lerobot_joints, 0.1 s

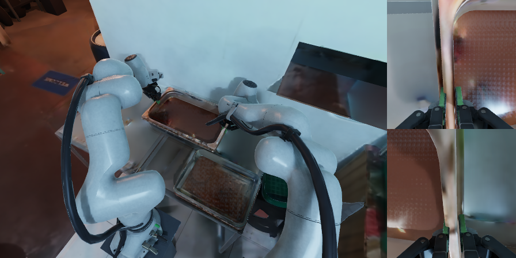R joints 17 57 18 -74 -3 129 32, 623 144 120, -12 19 -98, -4 -98 -18, 17. L joints 46 52 -16 -83 -3 136 41, 634 615 119, 16 -19 -97, -4 -98 19, 17. Camera -90 -27 1066, 53 28 -80, 46 -89 0
{"right_j1.pos": 16.8, "right_j2.pos": 57.4, "right_j3.pos": 18.0, "right_j4.pos": -73.9, "right_j5.pos": -3.2, "right_j6.pos": 128.5, "right_j7.pos": 32.3, "right_grip.pos": 19, "left_j1.pos": 45.5, "left_j2.pos": 52.4, "left_j3.pos": -16.0, "left_j4.pos": -83.2, "left_j5.pos": -3.0, "left_j6.pos": 135.7, "left_j7.pos": 41.1, "left_grip.pos": 19}

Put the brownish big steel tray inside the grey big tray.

{"right_j1.pos": 17.2, "right_j2.pos": 58.2, "right_j3.pos": 17.7, "right_j4.pos": -73.5, "right_j5.pos": -3.0, "right_j6.pos": 129.2, "right_j7.pos": 32.2, "right_grip.pos": 0, "left_j1.pos": 45.5, "left_j2.pos": 52.7, "left_j3.pos": -15.9, "left_j4.pos": -83.4, "left_j5.pos": -2.6, "left_j6.pos": 136.8, "left_j7.pos": 41.6, "left_grip.pos": 0}
